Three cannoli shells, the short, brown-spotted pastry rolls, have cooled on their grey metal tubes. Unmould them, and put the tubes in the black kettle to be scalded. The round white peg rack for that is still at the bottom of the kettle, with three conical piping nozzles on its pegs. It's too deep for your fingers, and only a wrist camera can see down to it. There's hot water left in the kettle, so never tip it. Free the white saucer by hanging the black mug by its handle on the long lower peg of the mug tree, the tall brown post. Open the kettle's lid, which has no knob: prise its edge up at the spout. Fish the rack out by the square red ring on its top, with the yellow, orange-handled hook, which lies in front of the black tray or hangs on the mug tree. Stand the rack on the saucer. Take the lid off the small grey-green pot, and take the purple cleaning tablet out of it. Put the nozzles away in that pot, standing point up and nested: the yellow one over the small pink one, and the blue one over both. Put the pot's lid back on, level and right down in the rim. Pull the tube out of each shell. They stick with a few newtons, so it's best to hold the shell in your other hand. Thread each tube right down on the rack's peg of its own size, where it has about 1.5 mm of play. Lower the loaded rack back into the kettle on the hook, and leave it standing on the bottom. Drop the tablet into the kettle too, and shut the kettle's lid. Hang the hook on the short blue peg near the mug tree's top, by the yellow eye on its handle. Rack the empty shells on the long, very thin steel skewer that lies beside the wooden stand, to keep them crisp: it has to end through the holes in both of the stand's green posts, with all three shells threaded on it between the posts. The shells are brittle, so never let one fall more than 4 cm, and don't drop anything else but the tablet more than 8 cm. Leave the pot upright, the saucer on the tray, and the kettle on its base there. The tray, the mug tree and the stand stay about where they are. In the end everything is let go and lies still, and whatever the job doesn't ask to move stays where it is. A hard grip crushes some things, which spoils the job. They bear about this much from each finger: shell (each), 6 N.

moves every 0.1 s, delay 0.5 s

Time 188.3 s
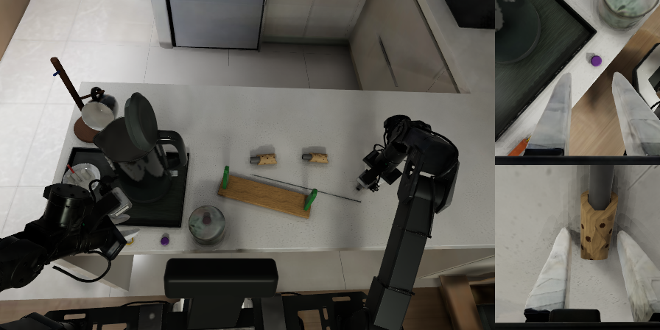C560 R612710363504600502436501577037 L446667307547577544568501427032

R499500500500500500495
R499501499500500500495
R499501499500500500495
R500500500500500501495
R500499501500500500495
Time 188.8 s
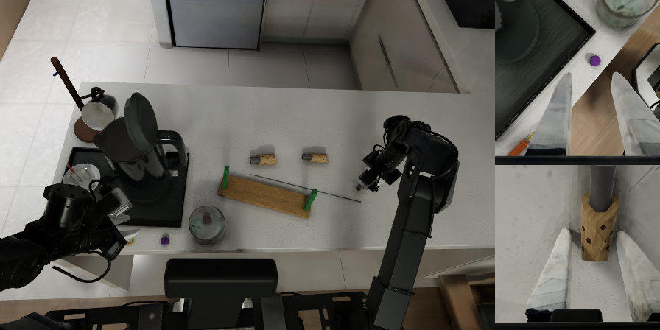C560 R612710363504600502436501577033 L446667306547577544568500427029

R500500500500500500495
hold
hold
hold
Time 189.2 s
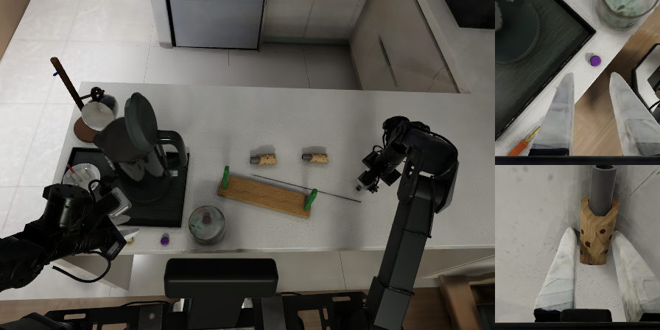C560 R611711363504600502436501577027 L446667307547576544568500427028

R501485501501500500508 L506501501498499497500
R501470502 L511501501496497494500
R501470504 L510502501496498495500
R495472504503501500500 L510503500495498495500
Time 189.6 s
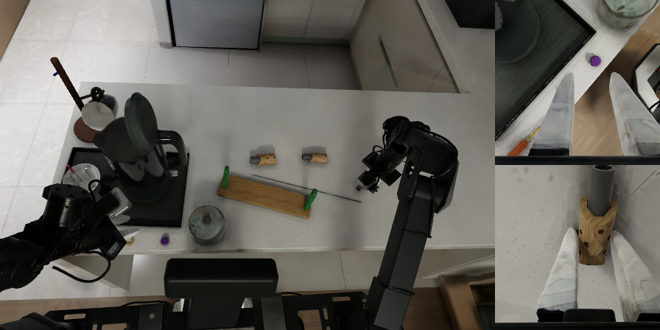C560 R611711362504600502436501577026 L446667307547576544568500427028

R487475498502502502500 L512502501494497492500
R476477492501502504500 L513501501494497492500
R470477489501503504500 L511502501495497494500
R472483488500503504500 L510502501496498495500
R471485489500503504500 L509502501496498495500
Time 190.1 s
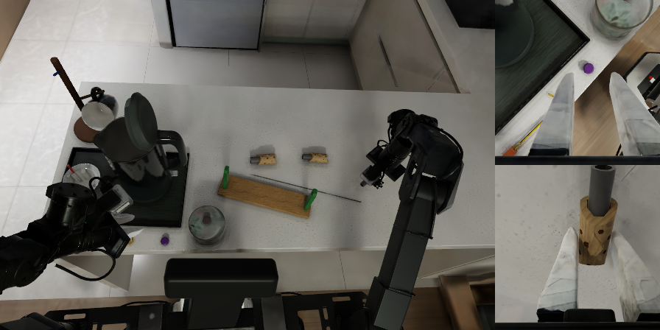C560 R611702363504600503436500577026 L449667308551574543571491430028

R470484488500503505500 L509502501496498495500
R467482487501503505500 L509502501496498495500
R478487491501502503500 L506502500497498497500
R478487491501502503500 L506502500497498497500
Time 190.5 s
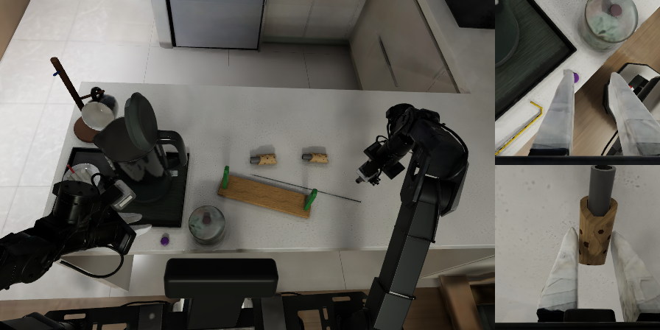C560 R601694360499600504439496580026 L454667308557571541573480434028

R473485489500504504500 L508501500496498495500
R467483486500503505500 L510502501496498494500
R477486491501501503500 L506503500497499497500
R478487491501502503500 L506502500497499497500
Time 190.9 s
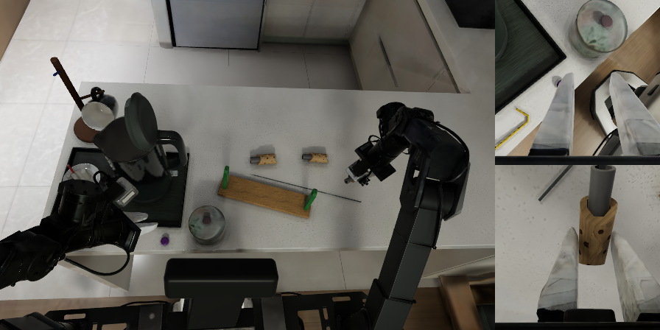C560 R591688355493600505443492582026 L456667309560569540573472438028

R473485489500504505500 L508501500496498496500
R467483486500503505500 L510502501496498495500
R478486491501501503500 L507502500497499497500
R477488490501502503500 L506503500497498497500
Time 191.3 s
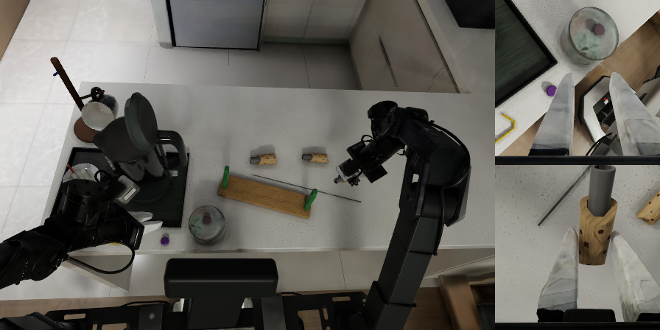C560 R581682352488599506447489584026 L459667310564566540573465441028

R472489488500504504500 L508501500496498495500
R465487485500503505500 L509502500496498495500
R477489490501501504500 L506503500497499497500
R477492490501502504500 L507502500497499497500
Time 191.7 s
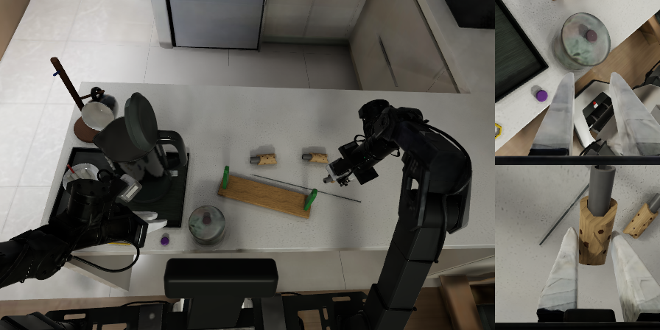C560 R571677348483598508452485586026 L462666310566564539572459445028

R472493488501504505500 L508502500496497495500
R463493485501503505500 L510502500496497494500
R475493489501502503500 L506503499497499497500
R475497489501502504500 L506503500497499497500
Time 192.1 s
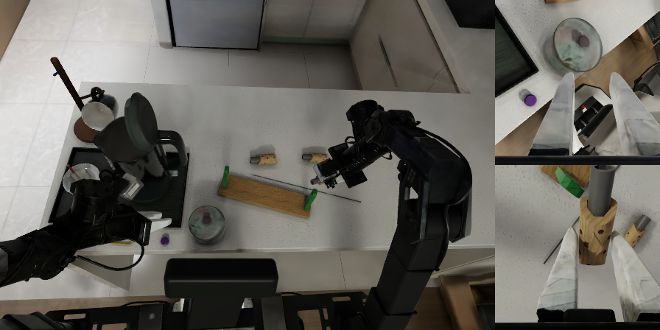C560 R561673344478597508457483589026 L464666311569561539571452449028

R471499488500504505500 L508501501496498496500
R463499484500503506500 L510502500496498495500
R475499489501501504500 L507502499497499497500
R476501488501501503500 L506503499497499497500
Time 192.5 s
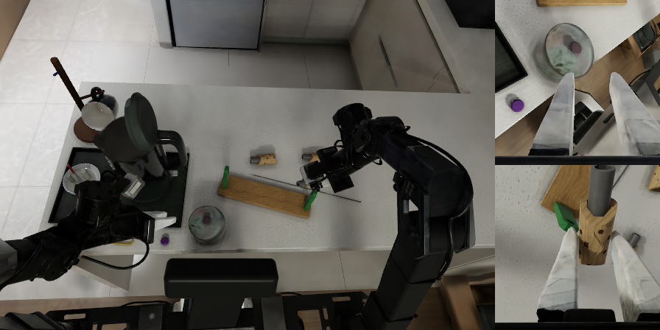C560 R550670339473596510463480591026 L467666311572558539570445454028

R471504487501504504500 L508502500496498495500
R463505484501503505500 L510502501496498495500
R476503488500501504500 L507503500497499497500
R476504489500501504500 L506502500497499497500
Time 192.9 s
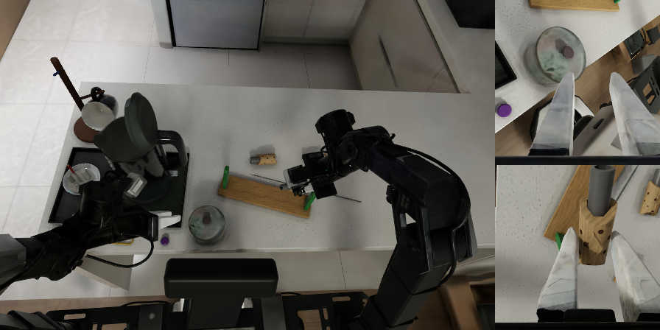C560 R539670335467594512469477592026 L469666312574554540567439458028

R471505489501504504500 L507502501496497496500
R464506484501503505500 L509502501496497495500
R477504488501501503500 L506503500498498497500
R478505489501502503500 L506503500497498497500
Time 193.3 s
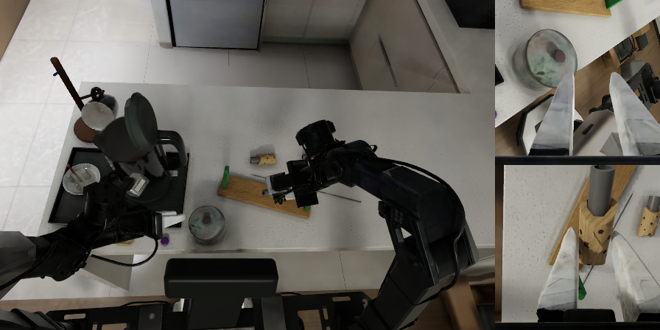C560 R528672331463592514475475594026 L472666313576551540564434462028

R472506488500504504500 L508503500496498496500
R466507484500503505500 L509503501496498496500
R476506488500501503500 L506503500497498497500
R481506490500501502500 L505502500498499497500
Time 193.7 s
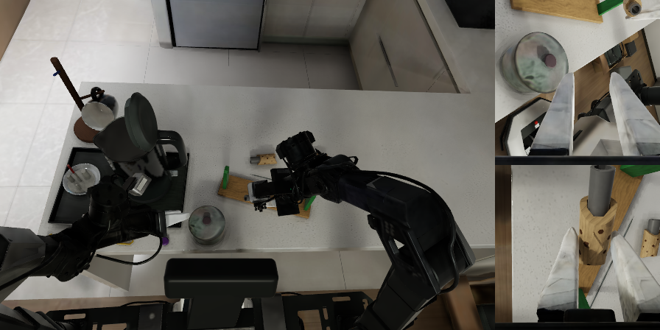C560 R518673327458589517482473595026 L474666313578548541561428467028

R483506492500502502500 L505502500498499498500
R482505492501501502500 L505503500498499498500
R486505493500501502500 L505502499498499498500
R489504494 L503503500
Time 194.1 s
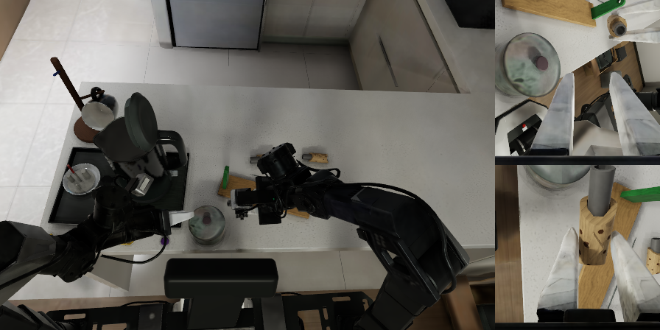C560 R507675322454586520489472595026 L477666314579544541558423472028

R492503495500501501500 L503503500498499499500
R492502496 L503502500
R492502496500501501500 L502502499
R493503497 L502502499499500499500
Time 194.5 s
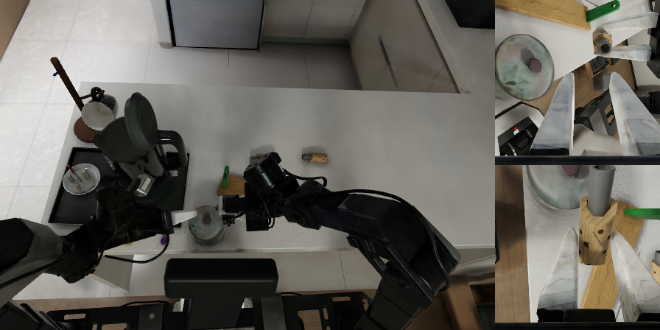C560 R501676320451585522493471595026 L478665314581542542555421474028

R493503497500501501500 L503502500
R496503497 L502503500
R498502498 L501503499
L501501500
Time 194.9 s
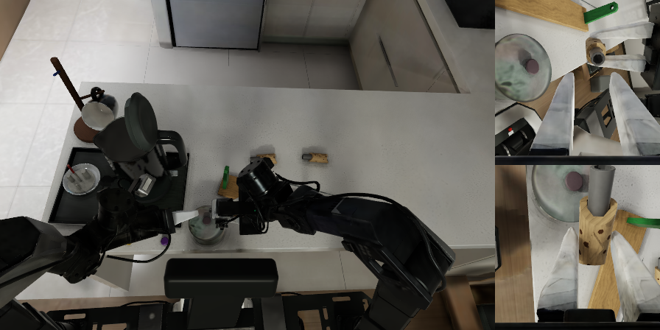C560 R498677319451584523494471595026 L479666314581541542554420475028

L501502499
L501502500
hold
hold
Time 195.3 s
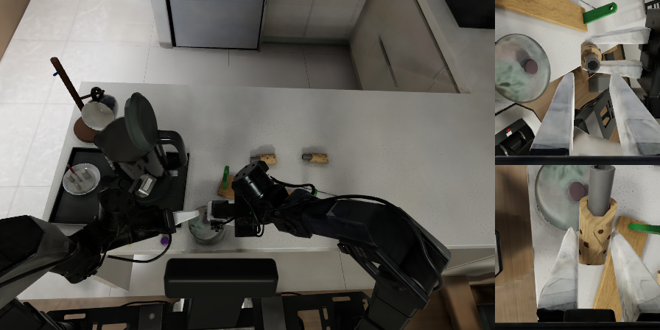C560 R496677318450583523495471595026 L479666314581541542553419476028

hold
hold
L508502502
L514505504500502501500
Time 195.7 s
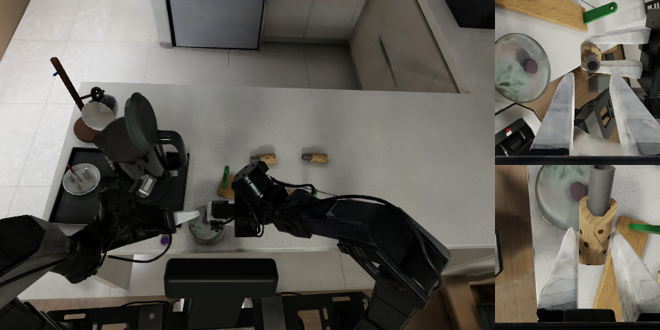C560 R496677318450583523496471595026 L480666314581541542554419476028

L516506505500503501500
L514504505
L509502503
L508502502
L507502502
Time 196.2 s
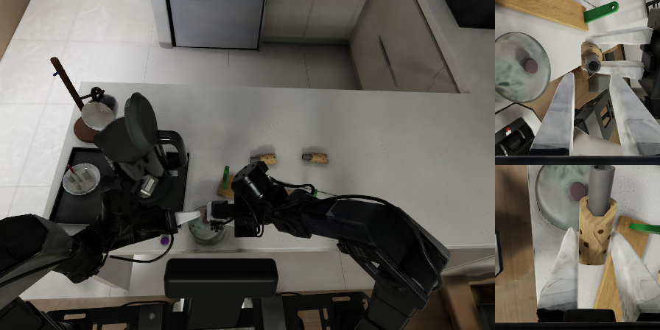C560 R496677318450583523496471595026 L482667315581542541554419476028

L508503502
L507502502
L507502503
L506501502
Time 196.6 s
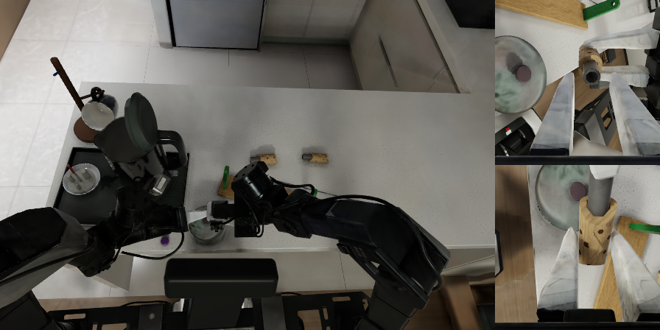C560 R496677318450583523496471596026 L486669316581542540554419476028

L503500502
hold
L500498501
L500499501
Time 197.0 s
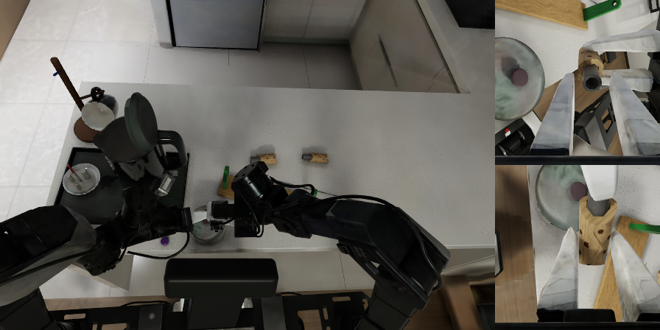C560 R496677318450583523496471596026 L488670316581542540554419476028

hold
L500499501500500499479
L500499501500500500479
L500500500500500500489
L500500500500500500494
L500500500500500500494
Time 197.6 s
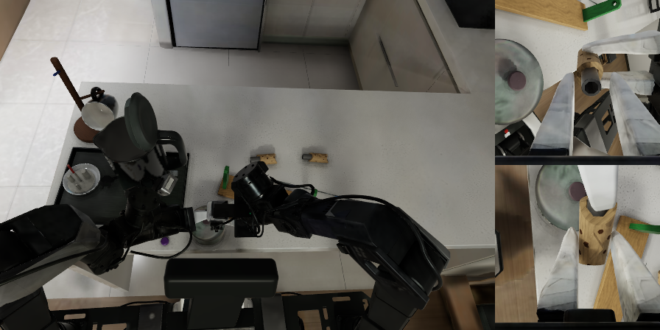C560 R496677318450583523496471596026 L489670317582542540554419475028

L500500500500500500494
L495497499
L490495499
L482489498
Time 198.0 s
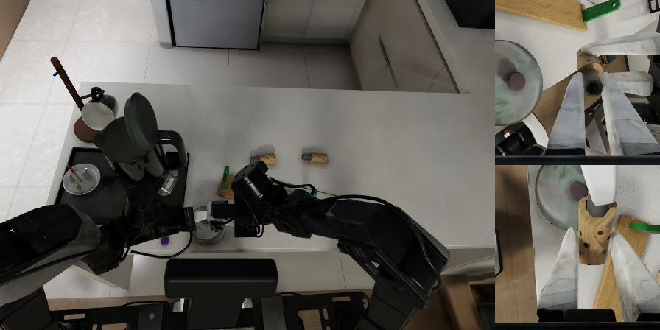C560 R496677318450583523496471596026 L489670317582542540554419475014

R502501500 L475485496
R504502501 L469481496
R502501500 L468480496
L471484499501499501490
L474489502501499503490
